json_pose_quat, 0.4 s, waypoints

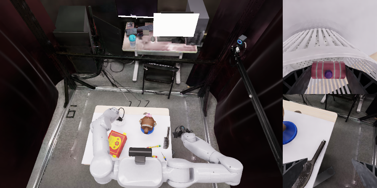R 368 -308 202, 57 13 -81, 26 -97 3, 78. L 542 254 68, 28 -1 -96, 51 85 14, 52. Camera -105 -16 1518, 54 3 -84, 4 -100 -1
{"right": {"position": [0.368, -0.308, 0.202], "rotation": [0.027, -0.943, -0.129, -0.307], "gripper": 0.078}, "left": {"position": [0.542, 0.254, 0.068], "rotation": [0.137, 0.270, 0.952, 0.033], "gripper": 0.052}}

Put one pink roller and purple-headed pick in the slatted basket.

{"left": {"position": [0.543, 0.253, 0.068], "rotation": [0.138, 0.270, 0.952, 0.031], "gripper": 0.064}}
